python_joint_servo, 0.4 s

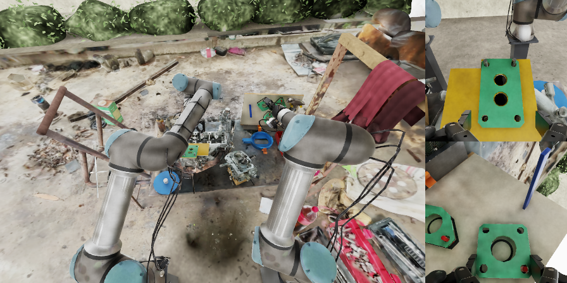R joints 66 -55 106 -208 -59 41, 787 -359 220, 93 15 -32, 16 64 75, 70. L joints 65 -36 35 -41 -105 -12, 582 100 184, -75 8 -66, 12 99 -1, 82. Camera -43 26 924, 63 -4 -77, -8 -100 -2
right.servo_j([1.149, -0.961, 1.849, -3.639, -1.030, 0.711])
right.gripper.move(0.070)
left.servo_j([1.128, -0.633, 0.608, -0.724, -1.827, -0.207])
left.gripper.move(0.082)

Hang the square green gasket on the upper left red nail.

right.servo_j([1.153, -0.953, 1.834, -3.633, -1.033, 0.712])
right.gripper.move(0.029)
